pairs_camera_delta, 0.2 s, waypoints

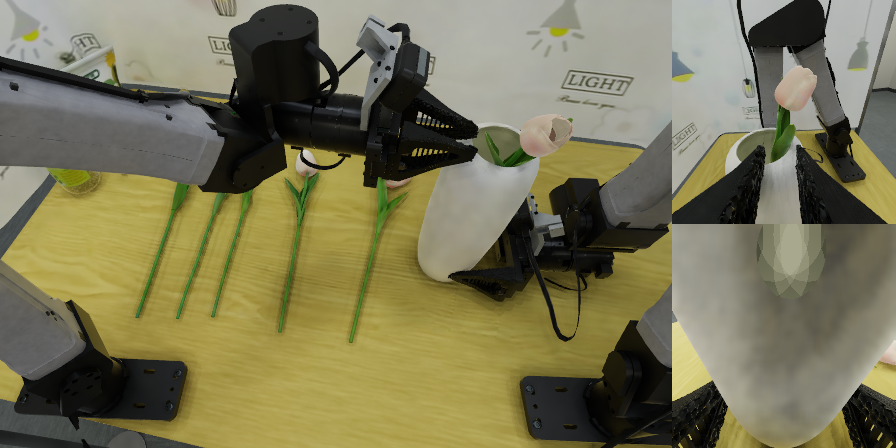R 173 35 575, -99 -2 12, 8 -83 55, 87. L 123 -80 389, 98 16 -10, -19 86 -47, 28. Camera 544, -3 -55 -84

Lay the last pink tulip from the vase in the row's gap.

R: position x=+0 y=-2 z=-3 rotation rx=+0.3 ry=-0.9 rz=+0.7 grip=-6 | L: position x=+29 y=+3 z=-6 rotation rx=+3.1 ry=+2.3 rz=+1.5 grip=-1
